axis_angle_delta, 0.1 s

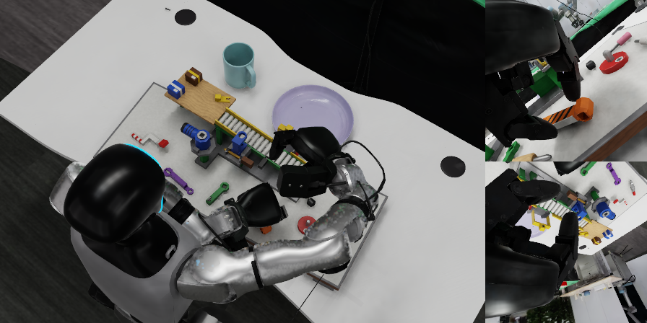R 296 -90 258, -33 50 -80, 43 83 35, 24, tips -9 69 131, -8 103 129, -48 45 62. L 267 -70 59, 35 30 -89, -66 75 0, 37, tips 5 -65 132, 5 -109 131, -40 -46 63. Camera -286 -384 1383, 42 27 -86, 55 -84 0

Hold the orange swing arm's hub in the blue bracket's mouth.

right position: 0.0 0.0 0.0; rotation: -0.86 -0.22 0.47 0.1; gripper: 2.2; thumb: 0.0 -0.1 0.0; index: 0.0 0.0 0.0
left position: -0.1 0.1 -0.1; rotation: -0.36 0.90 0.23 0.4; gripper: 3.4; thumb: 0.0 0.1 0.0; index: 0.0 -0.1 0.0
